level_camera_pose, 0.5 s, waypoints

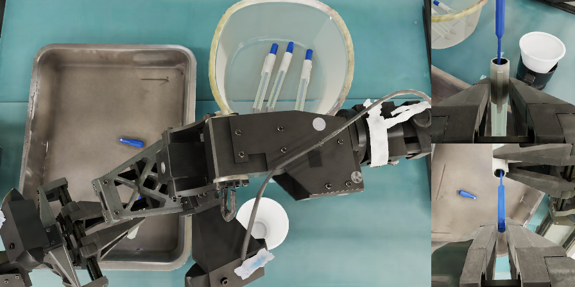R -77 539 95, -40 92 2, -85 -36 -40, 5. L -110 636 72, 85 34 40, 46 -11 -88, 14. Camera 812, 0 97 26, 100 0 0
R481635274460592502415464460005 L473659268585534540546489412014

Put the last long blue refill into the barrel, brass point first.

R480640273462592503415466460000 L473659268585533540546489412000
